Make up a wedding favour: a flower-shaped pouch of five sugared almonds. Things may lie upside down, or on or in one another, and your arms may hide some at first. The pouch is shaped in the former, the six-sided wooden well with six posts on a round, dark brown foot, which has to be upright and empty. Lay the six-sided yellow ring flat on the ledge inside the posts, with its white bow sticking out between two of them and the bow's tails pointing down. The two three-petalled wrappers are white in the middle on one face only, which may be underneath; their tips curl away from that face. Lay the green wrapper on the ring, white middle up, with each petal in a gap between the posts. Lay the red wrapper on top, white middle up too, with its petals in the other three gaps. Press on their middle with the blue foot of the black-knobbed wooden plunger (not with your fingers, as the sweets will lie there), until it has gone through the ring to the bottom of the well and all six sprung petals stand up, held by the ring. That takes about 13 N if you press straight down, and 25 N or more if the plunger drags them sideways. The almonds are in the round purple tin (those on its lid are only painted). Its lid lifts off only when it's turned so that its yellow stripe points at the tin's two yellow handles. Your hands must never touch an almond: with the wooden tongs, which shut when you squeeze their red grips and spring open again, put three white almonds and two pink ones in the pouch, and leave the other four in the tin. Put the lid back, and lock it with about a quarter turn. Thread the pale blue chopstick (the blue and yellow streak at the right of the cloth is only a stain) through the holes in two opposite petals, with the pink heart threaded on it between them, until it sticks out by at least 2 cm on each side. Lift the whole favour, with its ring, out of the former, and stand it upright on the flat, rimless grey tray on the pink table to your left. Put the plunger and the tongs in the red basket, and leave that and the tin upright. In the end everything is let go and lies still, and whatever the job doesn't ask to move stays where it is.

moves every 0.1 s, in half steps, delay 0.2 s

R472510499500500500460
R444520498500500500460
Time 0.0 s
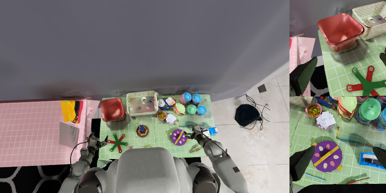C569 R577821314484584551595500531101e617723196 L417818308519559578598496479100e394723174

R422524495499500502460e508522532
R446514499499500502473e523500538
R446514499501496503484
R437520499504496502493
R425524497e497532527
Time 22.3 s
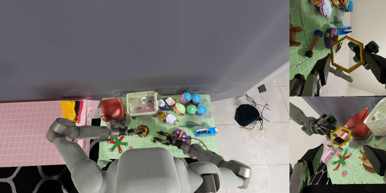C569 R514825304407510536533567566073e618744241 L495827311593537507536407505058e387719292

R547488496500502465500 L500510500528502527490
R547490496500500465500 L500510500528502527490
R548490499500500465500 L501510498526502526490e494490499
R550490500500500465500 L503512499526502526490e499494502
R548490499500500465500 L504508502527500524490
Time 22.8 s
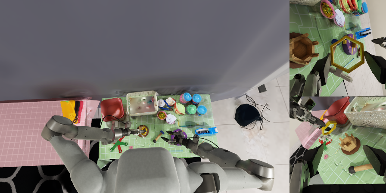C569 R529825305417541539556552565073e632722242 L494831313580557518560422481058e385712294

R548492499500502465500 L504510500526502526490
R548492499500502465500 L503512497525504528490
R548492499500500465500 L503512497525504528490
R548492501500500465500 L503514497523502527490e528520516
R549492501500502465500 L502516496522502529490e526530511
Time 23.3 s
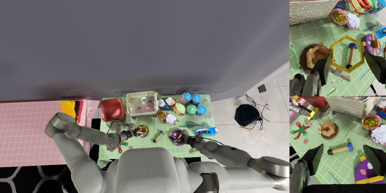C569 R545825305437567540572530563073e637703244 L492836316563570534577447464058e389712298

R549490503500502465500 L504516502522500529490
R547492503500500465500 L508514501519500528490
R539492506500500470500 L505516498513500525490e535536510
R526492505500500478500 L504514495509500519490e515534495
R507492503501500492500 L503516499504496521490
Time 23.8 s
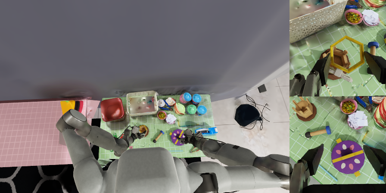C569 R560825306464584540579505561073e638692246 L491841318542576549588479457058e400718304

R499496502 L500520504500494526490
L505514509500496520490
L503512508490492513490
L498514504482490512490
L505504513485490509490e502500501
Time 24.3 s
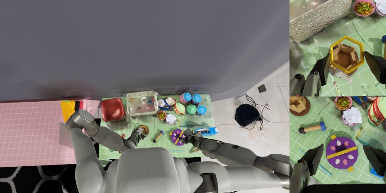C569 R562825306469586540579500561073e638690246 L490846318524583551592498460058e407724306

L503500512491494505490e499502497
L501502507490492502490
L496508505484492506490
L500506511484492506490
L503502514489492506490
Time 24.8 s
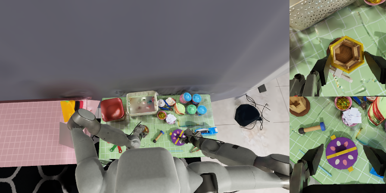C569 R562824306469586540579500561073e638690246 L489849318514591540595499467058e409724306

L502500510494494504490
L503498508
hold
hold
hold
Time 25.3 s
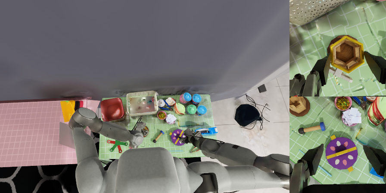C569 R562824306469586540579499561073e638690246 L490849320509594533596500472058e410724307

R492492494490500513472 L500518500501502498490
R484484491480500526472 L500538500501502494490
R492480503478502526480 L494540498
R493480506478502526494 L492532494
R490480502479502528500 L489530491
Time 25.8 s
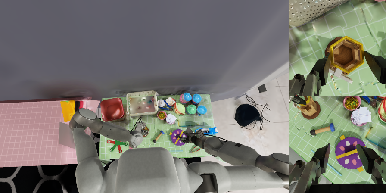C569 R559822304458585531578516560049e638688246 L491853321513593534596498471058e411725307

R495484502477502527500 L488532488
R494486499477500527500 L485538489
R492484503479502528500 L485544489e501530483
R491484501477502527500 L484538487497500503520e498526484
R488484502477502527500 L483534484496498505519
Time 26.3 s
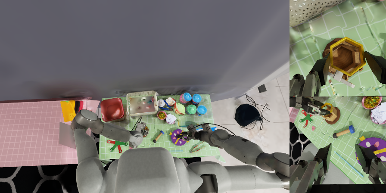C569 R554816302436575514569550553045e638690246 L492856322514593535596497471059e412728306

R500500500500500500500 L500500500500500500517
R500500500500500500500 L500500500500500500505
R486488487492498509500 L506494507
L501504498
R500500504
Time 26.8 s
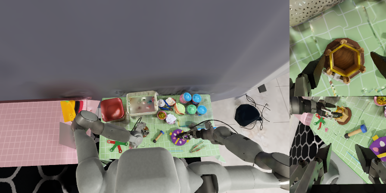C569 R552813300426567506562563547045e638694246 L491858322513593535596497471077e411729305

hold
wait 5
R494494498491500511500 L498470495
R487486495482500523500 L496440490
R497492503487502516500 L499448491
R499492506489504515500 L473474491494492498500
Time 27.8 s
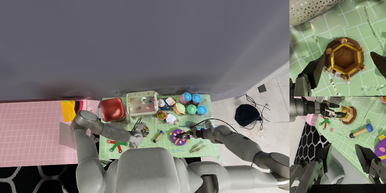C569 R550811300422562502557570543045e637697246 L491855321512593535596498472077e410728305

R494486499484502522500 L440490488489482500500e443492469
R496492500486502518500 L437494490490480502500e442494467
R497494503487502516500 L445500487489480500500
R492490499482500521500 L440506488487480499500
R494494498483502519500 L436508492487480499500
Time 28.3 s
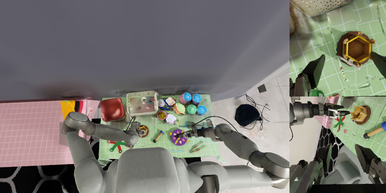C569 R547808299412548496544584532045e636707246 L480850319509595531598497483077e400724301

R498494499484502517500 L437508495489480500500
R494490498482502521500 L430508496488478502500
R494492499483502519500 L434508496488480502500e456498460
R495494496484500517500 L435508499489480500468e458500456
R493490497483500519500e488526523 L431512494487476499468
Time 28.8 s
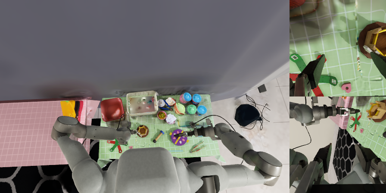C569 R545804299405528490526595518045e633717248 L464852316504598520600496502077e390721294

R493494497483502519500e489522526 L434510496488478502477
R499502497492500509500 L434508498490480502493
R503506499 L434510496489480500500
L434510496491480501500e472496464
Re503486512 L461504501495488502500e482502475
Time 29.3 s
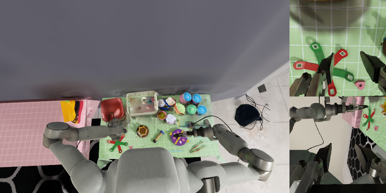C569 R543802298402514488513599507045e631723252 L448855314501599510598497521045e381719286

Re505484515 L470504498494490499500
R505502498 L472504499494490499500
L463504500495490502500
L475502498496492500500
L478502500497494501500
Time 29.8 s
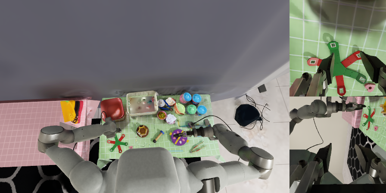C569 R543801298402514488513599507045e631722254 L437857313500600504595499532045e377719281

L482502501497494501500
Re502486516 L486502498
Re503484519 L485502500498496499500
L487502499
L487500499498496499500
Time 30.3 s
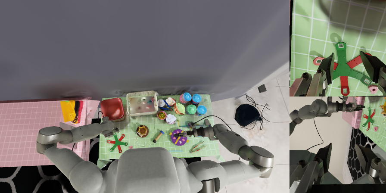C569 R543801298402514488513599507045e631721255 L433858313499600502593500536045e376718279

L489500500
L491500501
L496500500
hold
hold
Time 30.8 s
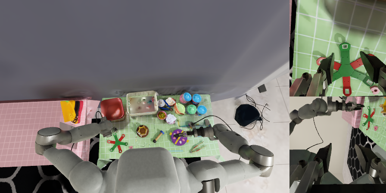C569 R543802298402514488513599507045e631720256 L431858313500600501592500538045e375717278

hold
R470502498 L499524502
R439502496 L499550502
R430496490 L498554499
R429494489 L494542498
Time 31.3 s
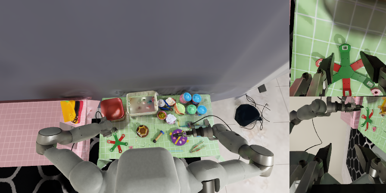C569 R540803299402515489515599507045e631720256 L431861313500600501592499538045e376719279

R427498493 L494532498
R430494492 L496526498
R430494490 L498514499499498502460
R428496491e491514516 L498506499499498502460e501510494
R430494492e490512518 L500502500500500500467e499506493
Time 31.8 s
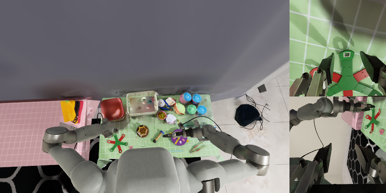C569 R524803297402515489514599507045e629724257 L431870313500600500592500538039e380724281

R462494492 L500500500500500500475
R486494496 L500500500500500500475
L500500500500500500475
hold
hold
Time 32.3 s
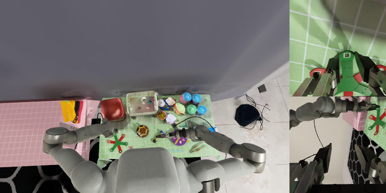C569 R514803296402514488514599507045e628726260 L431870313500600500592500539026e379724279

hold
L506472501505504498490
L513442501509508495490
L518432499509510495490
L532438503515518489490
Re502490512 L544444504521524485490
Re503488514 L545446497521524485490e468478452
L547446496522524483490e471482451
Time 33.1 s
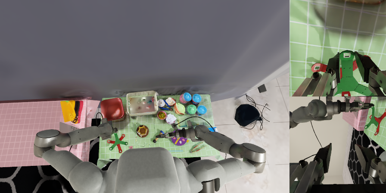C569 R513802296402514488513599507045e627726260 L434857315506599511596491528026e373717274

L547446496525522482490
L546446498526520480490
L546448494524518480490
L543448496526518480490
Re502488516 L544448495526516479490
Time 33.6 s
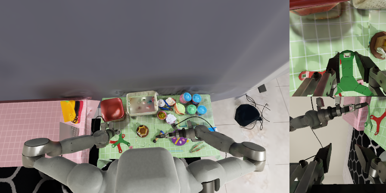C569 R513803296402514488513599507045e627725261 L446843317525592531596473504026e367712264

Re502486516 L541448496525514478490
L541450496525512478490
L542450498526512479490
L539452495525510478490e494504469
L538452497525510476490e497508472
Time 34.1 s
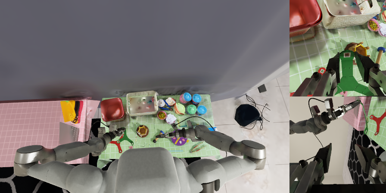C569 R513802296402514488513599507045e628724263 L457829318547574548588456482026e363708255

L536452502525508476490
L533454503525508478490
Re501490513 L536452502527510477490
Re501488513 L538452503527510477490
L536454502527508477490
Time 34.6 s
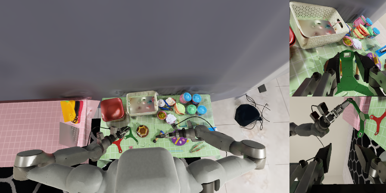C569 R513802296402514488513599507045e627724264 L467814318565549558574445462026e363710251

L537452505527508477490e509540493
L538456503526510479490e512544488
L534452508527508477490
L532456507525508478490
L526466505520506483490
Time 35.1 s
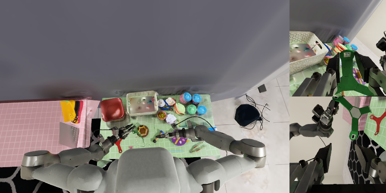C569 R513803296402514488513599507045e627723265 L478801319578517560558443442026e366719251

Re500490511 L522472505517504486490e514542473
Re501490513 L511486505509502493490
L508488506507502494490
L512484503509502493490
L512484503509502493490e511528474
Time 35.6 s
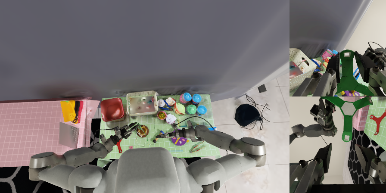C569 R513803296402514488513599507045e627722267 L483793319582498557547445431026e369728249

L507488503507502494490
L505490504505500493490
L505490504504500495490
L506492502504502495490e510520472
L506490502506502496490e510524465
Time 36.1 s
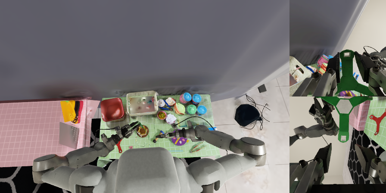C569 R513803296402514488513599507045e627722267 L486789320583490555543447427026e371733246

Re500492511 L503492503
Re500490511 L503494503503500499490
L504496502e507512483
Le505512483
hold
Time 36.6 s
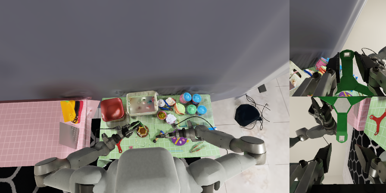C569 R513803296402514488513599507045e627721268 L487788320583486554541449424026e373736242

hold
hold
hold
hold
hold
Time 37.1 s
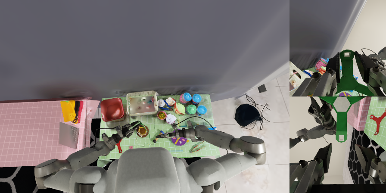C569 R513803296402514488513599507045e627721269 L487788320583486554541449424026e373737240

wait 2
R477504499
R453506497498500499500
R440504492
R442502493497498501500 Le509514469
R465500496499498502460 Le509514469
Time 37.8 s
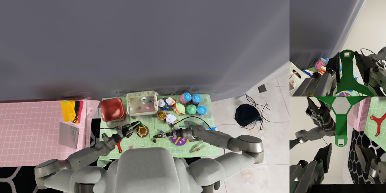C569 R507804296402515488514599507045e626723270 L487788320583486554541449424026e373737240

R490500498499500502460 L494498504
R503502499500500500467
R503502499500500500475
R502502501500500500475
R502502501500500500475
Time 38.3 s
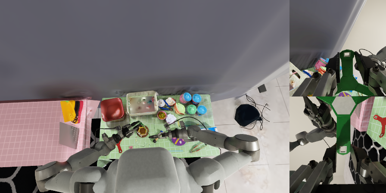C569 R501804295402513488513599506026e624726272 L487787320583486554540449424026e374738237

L499500502500500500519
L500500500500500500519
L500500500500500500517
L502502496498500499506
hold
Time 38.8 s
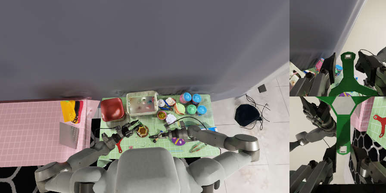C569 R502804296402513488513599506026e624726272 L487787320583486554541449424041e374738236

hold
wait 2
R502518505511494489490 L479502487
R503538512523488482490 L460506472
R500538520530486480490 L446514468e491486459
R498540519530486480490 L446514468e496490453
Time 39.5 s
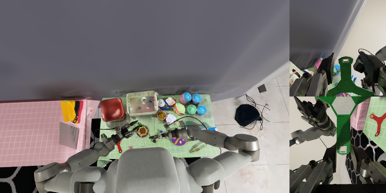C569 R502807295403519485518598512026e623726272 L485787318583485554540448424045e374738235

R498538519530486480490 L464510483
R497538518530486480490 L484506497
R496538516530484480490 L497500503
R496538514528484479490 Le511514474
R496536514528486481490 Le513516469
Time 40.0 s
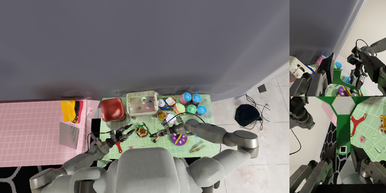C569 R504820300412543481533585540026e622725276 L477789313583486554540448425045e372735228

R496536514529486482490 L495500502
R497538512528484479490 L498502499
R495538513528484479490
R495536513528484481490e490512509 Le516516468
R496538509528484481490e489514506 Le519520465
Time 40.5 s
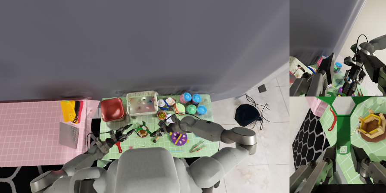C569 R505832304425564484541564565026e620725280 L476789313583486554541448425045e374737225

R495538513528486481490 L497500503
R493538510528484481490
R494538508528484479490
R496538509528484479490 Le516516472
R493534506525486482490 Le520516469
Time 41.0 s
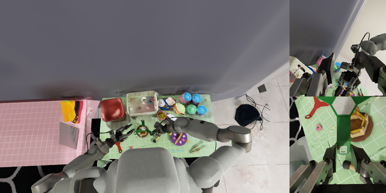C569 R507843309441580494540536584026e617727283 L476789313583486554541448425045e375738221

R495530507521488487490
R495524502515490489490
R497514497509494493490
R496510498507494494490 Le516514477
R497512501509494495490 Le517514475
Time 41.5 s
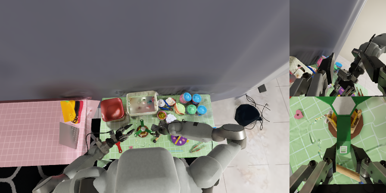C569 R507851312453588506535513593026e613731286 L476789313583486554541448425045e377740218

R495512502509496495490
R497512501507496494490
R496510498506496496490e488498519
R499510502506496496490e488494519 Le515512480
R500510504507496494490 Le518514479
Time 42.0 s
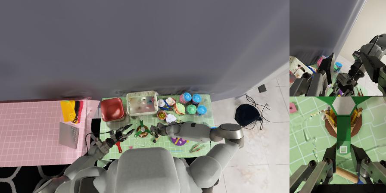C569 R507854312457590510532505595026e611732288 L476789313583486554541448425045e379741216

R498508504506496496490
R496504498
hold
hold
hold
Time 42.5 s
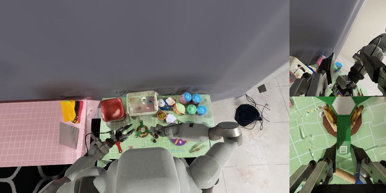C569 R507856313459590512529500596026e609732290 L476789313583486554541448425045e381742213

hold
hold
hold
hold
R498510506502498501490 L502518516492498514500
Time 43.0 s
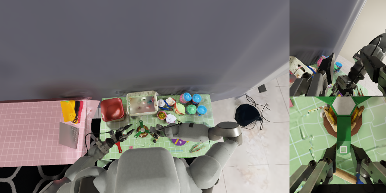C569 R507856312459590512529500596026e609732290 L476789313583486554541448425045e380742213

R497520507503496503490 L503538534482494527500
R501524503 L503534534481494529500
R506526496 L505532524481496529500
R502524496 L501536509480496531500
R500522496 L497534497481494529500
R505516493498500499516 L495536485479494528500
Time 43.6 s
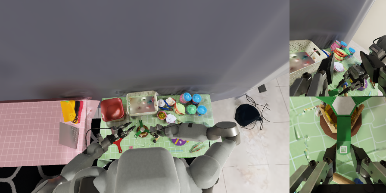C569 R506860314457589513528499596026e607734291 L476801321579516559558449436045e376737215

R505510493498500499516 L494540478479496530500
R505506493498500499514 L493538475479496530500
R502502496498500499505 L493540471479494528500e493486495
R500502496 L493540466479496528500e499494493
R502502496 L489540469479494528500
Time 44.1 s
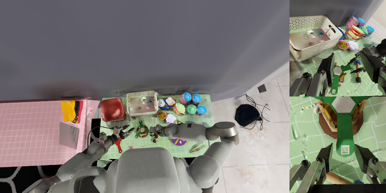C569 R506863314457589513528499596041e606735291 L472814317566549557575457450045e371729216

L489536474481494529500
L492538468481494529500
R513474495499500502500 L496530474484496523500
R525446491499498506500e541456491 L499524478485496520500
R528430495501496509500e549444486 L496524483488496519500
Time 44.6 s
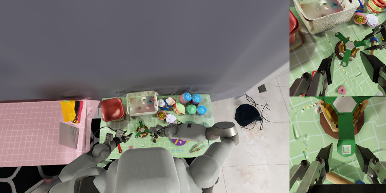C569 R507862313457590512527500596042e607734290 L467827309545575548588472462045e373731215

R514452497500496504500 L505514489492498509500
R507458494499490517500 L497524481489496515500
R508454491496482531500 L486542472483492525500e522538520
R529462499496482531500 L492550462482488527500e528548525
R524466506498484530500 L486554466485488531500
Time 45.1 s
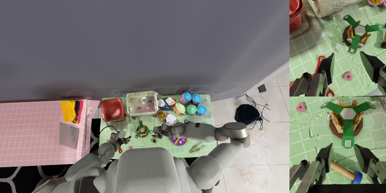C569 R510849310446584507520505598042e615725287 L463835304527588540594484469045e377739215

R519484506499492517500 L497536472488494517500
R518486503499490517500 L496536474501488509500e510512507
R510472496497484527500 L478548469510478513500e510510496
R520486504499490517500 L489544460502486510500
R521484507498490519500e500512489 L493536460509484504500
